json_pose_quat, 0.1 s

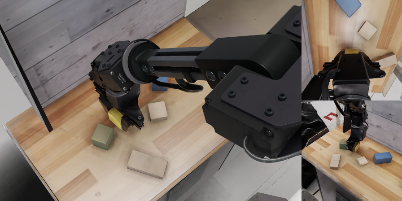R 311 27 29, 0 0 -100, -100 -9 0, 29. Camera 94 157 568, 34 -31 -89, -67 -75 1
{"arm": {"position": [0.311, 0.027, 0.029], "rotation": [0.002, -0.737, 0.676, 0.000], "gripper": 0.029}}

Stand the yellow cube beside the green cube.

{"arm": {"position": [0.312, 0.029, 0.022], "rotation": [0.009, -0.737, 0.676, 0.002], "gripper": 0.019}}
